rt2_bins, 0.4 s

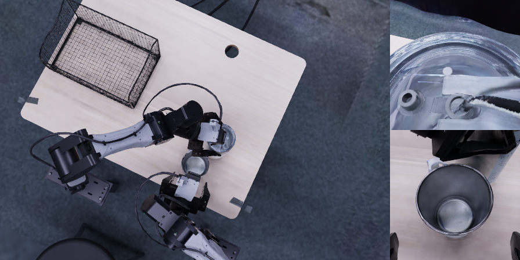R 154 -97 124, 74 10 -66, 14 -99 0, 97. L 307 -125 127, 18 -80 -58, -97 -25 5, 87. Camera 108 -142 1496, 14 7 -99, 44 -90 0

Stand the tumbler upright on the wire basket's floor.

0 128 128 128 128 128 128 0 128 128 130 127 128 128 92
